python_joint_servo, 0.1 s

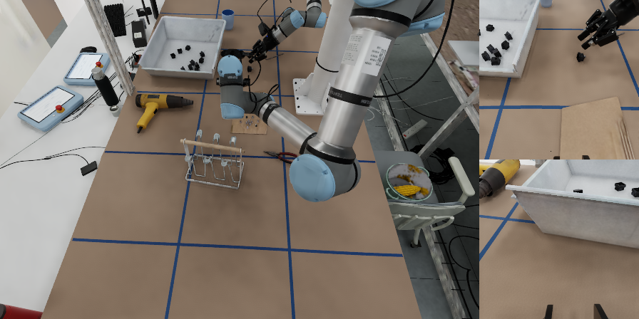R joints 5 -83 111 -62 46 73, 361 -201 81, 74 12 -67, 17 -99 0, 44. L joints -46 -107 -102 -146 -135 4, 430 187 222, 0 -64 -77, -100 0 0, 24. Camera 377 1111 1000, 2 -57 -82, -100 -3 0
right.servo_j([0.080, -1.452, 1.940, -1.081, 0.803, 1.273])
right.gripper.move(0.044)
left.servo_j([-0.803, -1.871, -1.779, -2.542, -2.355, 0.077])
left.gripper.move(0.024)

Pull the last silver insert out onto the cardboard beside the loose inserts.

right.servo_j([0.262, -1.385, 2.036, -1.312, 1.301, 1.214])
left.gripper.move(0.023)
